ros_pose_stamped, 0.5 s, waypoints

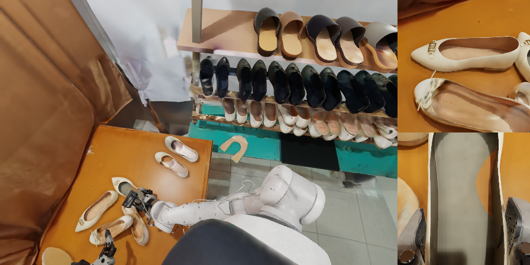R 481 35 43, 85 10 -52, 12 -99 0, 61. L 455 237 210, 96 -16 -24, -16 -99 2, 120. Camera 186 -81 953, 22 -35 -91, -84 -54 0
right_pose: {position: {x: 0.4806, y: 0.0352, z: 0.0428}, orientation: {x: -0.870, y: -0.050, z: -0.490, w: 0.029}}
right_gripper: {position: 0.0613}
left_pose: {position: {x: 0.4553, y: 0.2367, z: 0.2105}, orientation: {x: 0.787, y: -0.057, z: 0.612, w: 0.056}}
left_gripper: {position: 0.1202}

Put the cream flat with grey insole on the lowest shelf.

right_pose: {position: {x: 0.4668, y: -0.0222, z: 0.1142}, orientation: {x: -0.849, y: -0.034, z: -0.526, w: 0.020}}
right_gripper: {position: 0.0208}
